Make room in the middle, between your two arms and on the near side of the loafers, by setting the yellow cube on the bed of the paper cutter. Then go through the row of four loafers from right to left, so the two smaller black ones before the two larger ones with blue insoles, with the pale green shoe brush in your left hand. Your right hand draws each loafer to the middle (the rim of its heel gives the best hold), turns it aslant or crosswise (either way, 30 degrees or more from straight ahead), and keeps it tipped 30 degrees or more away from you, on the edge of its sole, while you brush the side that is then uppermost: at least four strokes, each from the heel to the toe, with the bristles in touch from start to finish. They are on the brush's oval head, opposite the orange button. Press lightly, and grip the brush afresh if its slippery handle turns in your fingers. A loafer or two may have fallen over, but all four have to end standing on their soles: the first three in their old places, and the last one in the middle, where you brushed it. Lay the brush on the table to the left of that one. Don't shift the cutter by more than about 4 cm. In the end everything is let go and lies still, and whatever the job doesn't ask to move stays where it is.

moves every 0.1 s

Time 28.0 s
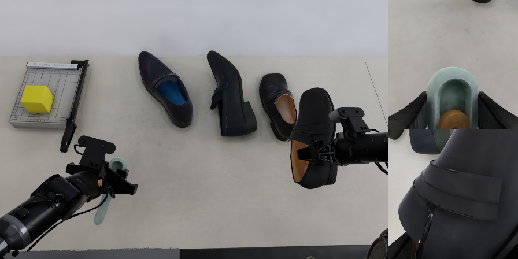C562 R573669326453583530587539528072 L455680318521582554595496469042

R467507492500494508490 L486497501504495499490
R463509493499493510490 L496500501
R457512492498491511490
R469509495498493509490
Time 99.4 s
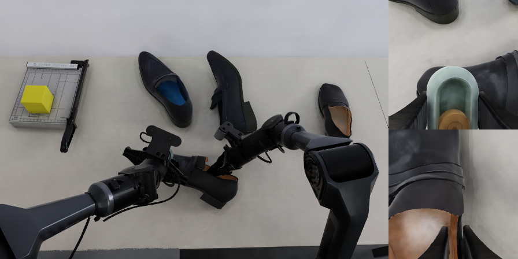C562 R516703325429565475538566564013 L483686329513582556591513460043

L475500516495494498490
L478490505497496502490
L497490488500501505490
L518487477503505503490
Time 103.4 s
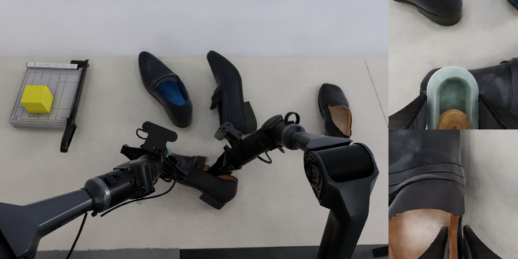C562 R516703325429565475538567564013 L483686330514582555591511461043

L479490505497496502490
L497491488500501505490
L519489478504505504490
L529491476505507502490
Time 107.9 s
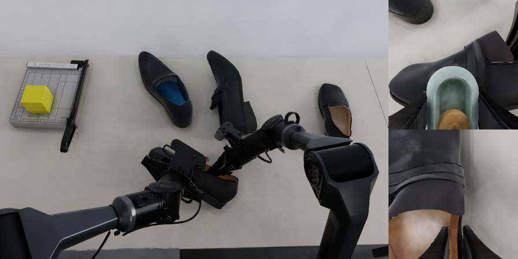C562 R516704325429566475538566566013 L491687322509582556584524451043

L465501521492492495490
L468500522494493494490
L471504525494492493490
L472507528494492494490
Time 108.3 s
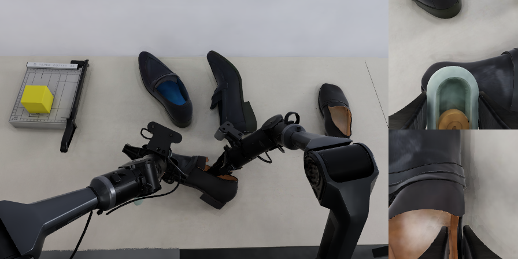C562 R516703325429565475538566564013 L482686330510585552590515458043

L479498517495494497490
L484487506497497500490
L504485487501502502490
L522485476504506502490
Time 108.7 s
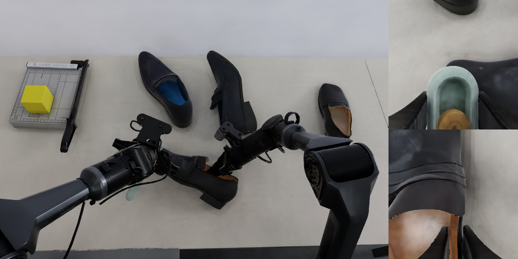C562 R516703325429566475537566566013 L477685332507587549591515461043

L531489470506508502490
L521492480505505501490
L521495482505505502490
L524499480506505503490
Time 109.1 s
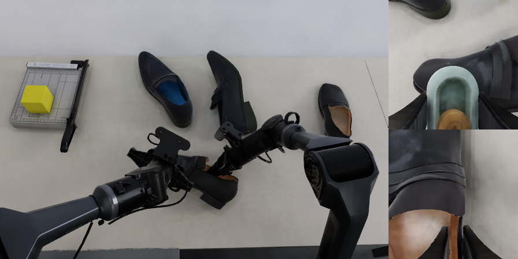C562 R516703325429566475537566566013 L487683323508584554586521454043

L531501475507507505490
L524501483505505503490
L525500484506505502490
L529500484507505502490
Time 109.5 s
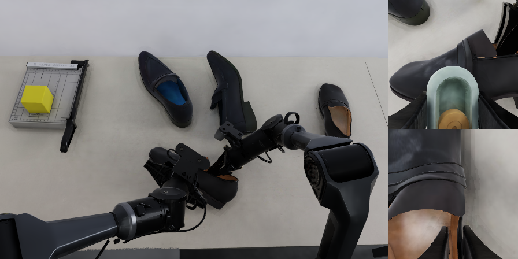C562 R516703325429566475537566566013 L495683317509581557582527449043

L535501480509506503490
L526501486507505502490
L526501488507505502490
L530502488507505502490
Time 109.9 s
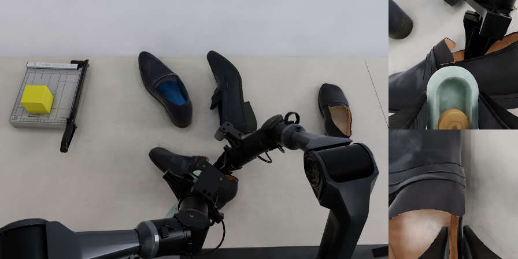C562 R516703325429566475537566566013 L507684311510576564576536446043

L536503485509506502490
L526502488506505501490
L526506491506505500490
L529510493507505501490
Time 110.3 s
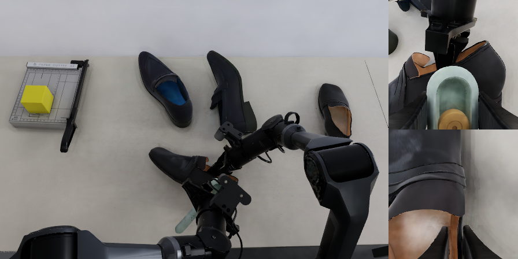C562 R516703325429566475537566566013 L516686307513572568572540443043

L535514493509506501490
L524514498506505501490
L510513505503503500490
L490502513498498498490
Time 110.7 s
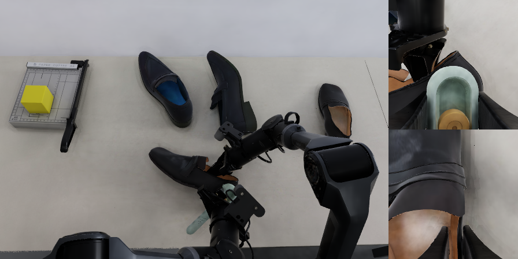C562 R516704325429566475537565566013 L524691306516568572567546441043

L478492517494495496490
L464492520492493497490
L454495521492491499490
L452499517492491500490
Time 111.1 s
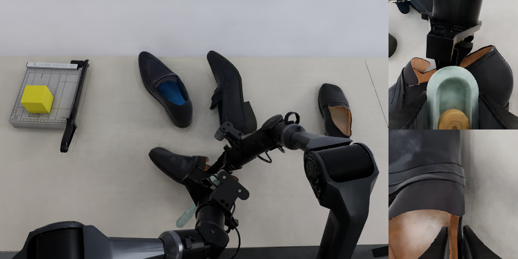C562 R516704326429566475537565566013 L515688312514572568573539444043

L455500513491492498490
L456501514490492497490
L457501515489493497490
L459502518489493497490
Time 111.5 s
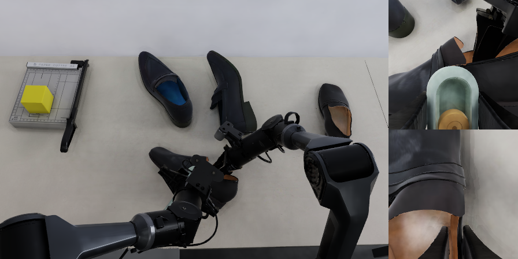C562 R516704326429566475538565566013 L501687317511578562579531447043

L461502520489492497490
L463502520490492496490
L461502520491492496490
L463502521492492495490
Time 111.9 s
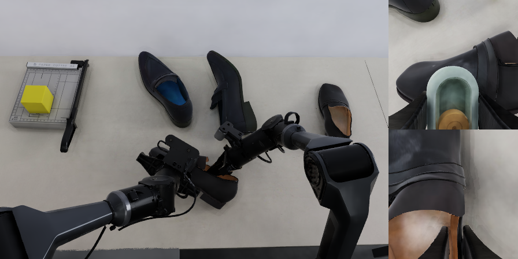C562 R516704326429566475538566565013 L489687324509583555585522453043

L465501522493492494490
L470504525493492494490
L472509528493491494490
L479498517495494497490
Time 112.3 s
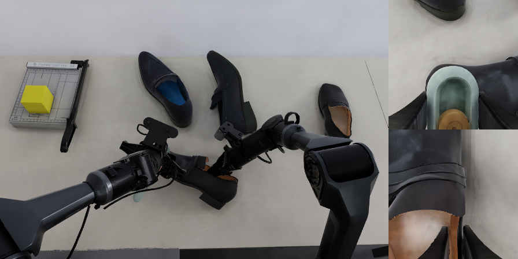C562 R516703325429565475538566564013 L480686332510586550591513461043

L485487506497497500490
L483484491500498497490
L476484484503498492490
L472490482503497491490
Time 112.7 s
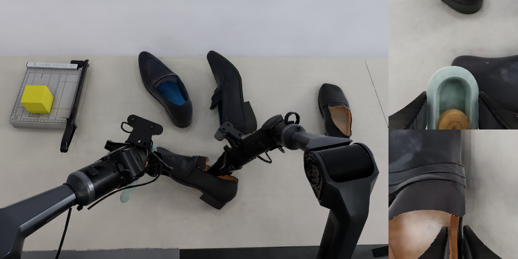C562 R516704325429566475537566565013 L473683330509586550592512463043

L469494481503496490490
L472494482503496489490
L475493484503496489490
L484494490503498491490
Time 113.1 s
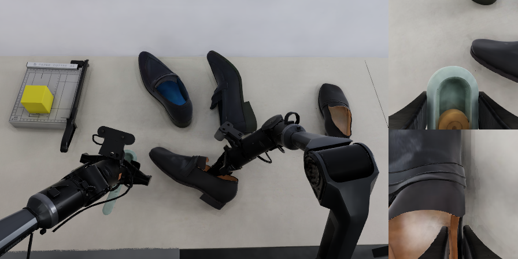C562 R516704325429566475537566565013 L461682323513584552595505469043

L488495492503499492490
L490495493503499493490
L491495493503499494490
L493495495502499494490
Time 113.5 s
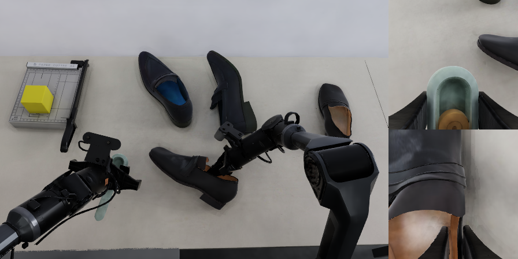C562 R516704325429566475537566565013 L457681320515583554596501470043

L494495496502499495490
L495496497503500495490
L496496497503500495490
L496496498503500495490
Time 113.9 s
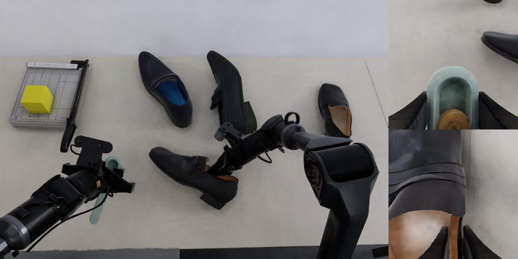C562 R516704325429566475537566565013 L453681318517582554596499471043

L497495498503499495490
L499496499503500496490
L501496501502500497490
L502496502502500497490
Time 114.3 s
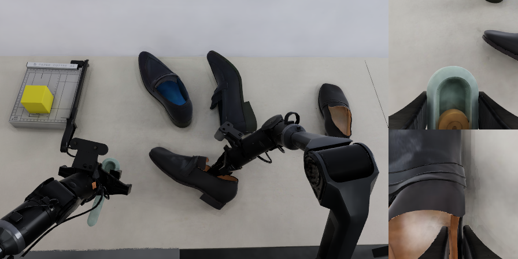C562 R516704325429566475537566566013 L452681317518582554596498472043

L503496502502500497490
L503496503503500497490
L502496503503500497490
L502497502502500498490
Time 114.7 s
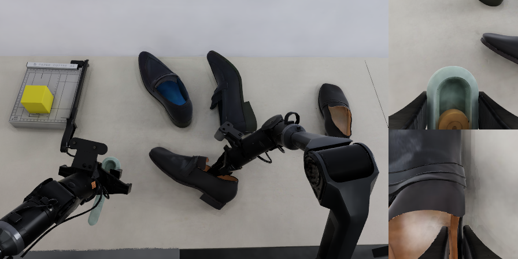C562 R516704325429566475537566566013 L453680318519581556596497472043

L501498501
hold
hold
hold
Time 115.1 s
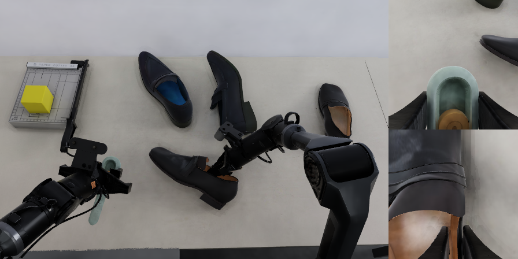C562 R516704325429566475537566566013 L453680318520580556596496472043

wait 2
R514486500504503494490
R529473499508506488490
R540462499511509484490
R541455500513509485490
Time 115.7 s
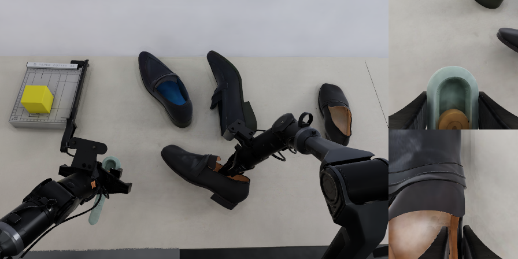C562 R526697325438577484550554567013 L453680318520580556596496472043

R539452500514510486490
R539452500514510485490
R540455501514510485490
R541457503515511485490
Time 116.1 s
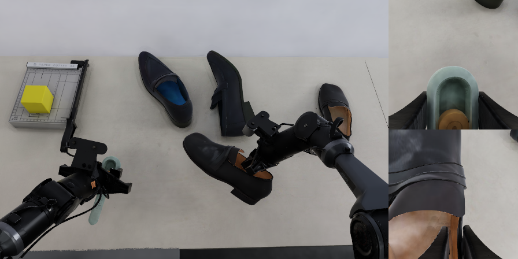C562 R539683325453588502565533568013 L453680318520580556596496472043

R540459505514511485490
R539460507513511485490
R539461514513512485490
R540460521514514485490
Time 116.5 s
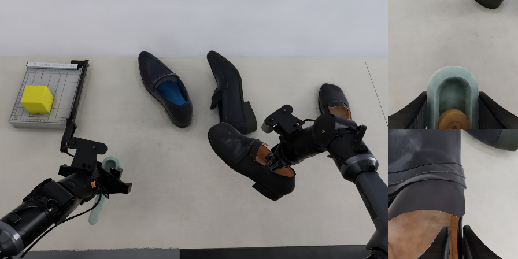C562 R553674326471594516577513563013 L453680318520580556596496472043

R536463528513514487490
R533467533512515489490
R526472531510512492490
R523479535508513494490
